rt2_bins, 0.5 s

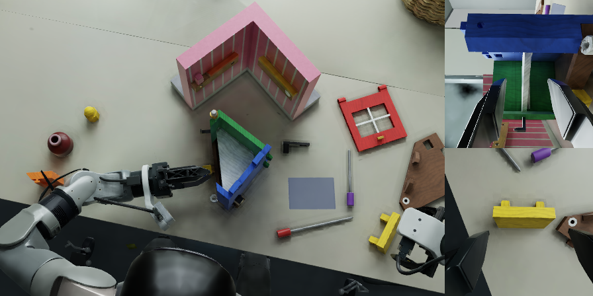R 209 -345 60, 17 38 -91, 96 -29 6, 82. L 238 33 80, 33 -95 0, 0 0 -100, 42. Camera 77 -32 936, 25 5 -97, 20 -98 0

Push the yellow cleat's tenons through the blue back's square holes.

0 128 127 127 125 133 123 2 128 128 128 128 128 128 122
